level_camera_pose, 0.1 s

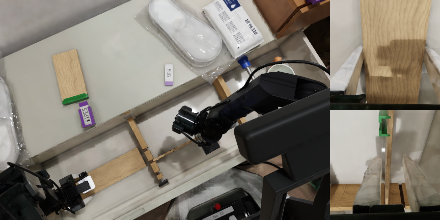R 115 847 73, -2 100 0, 48 1 -88, 27. L -282 948 -94, 30 94 16, 46 0 -89, 76. Camera 762, 0 98 19, 100 0 0
R529712268498600500548501412027 L429737226530594516546500411076

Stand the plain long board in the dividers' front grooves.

R526697272490599505558510419036 L430725228531594516547500412035
